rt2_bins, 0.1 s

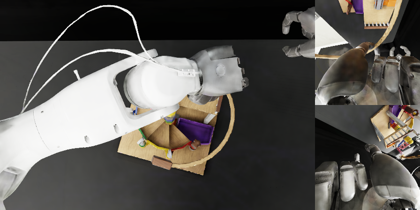R 583 -268 250, 1 26 -97, -100 6 0, 33, tips -51 -73 197, -47 -114 197, -26 -77 96, -8 -80 90, 10 -86 79. L 444 -106 321, 12 -23 -97, 53 -81 26, 6, tips -42 88 188, -41 100 188, -25 79 99, -6 81 93, 14 87 84. Camera 260 33 1030, 20 0 -98, 2 -100 0

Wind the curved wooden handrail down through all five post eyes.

0 128 128 128 128 128 128 161 128 128 128 128 128 128 128 128 128 128 128 128 128 128 128 141 137 123 133 138 151 255 128 128 128 128 128 128 128 128 128 128 128 128 128 128 128
